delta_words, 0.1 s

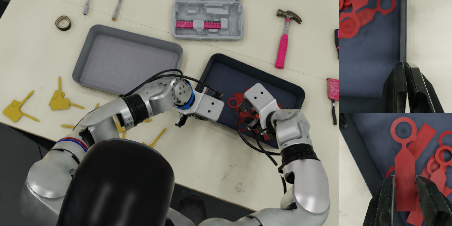R 202 872 268, -32 87 36, 79 3 62, 24. L 92 886 275, 52 84 -13, -42 12 -90, 3. Camera 925, 0 95 31, 100 0 0

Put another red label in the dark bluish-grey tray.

R left 2 down 10 away 7 ccw 1 tipright 1 close 24 L right 0 close 3
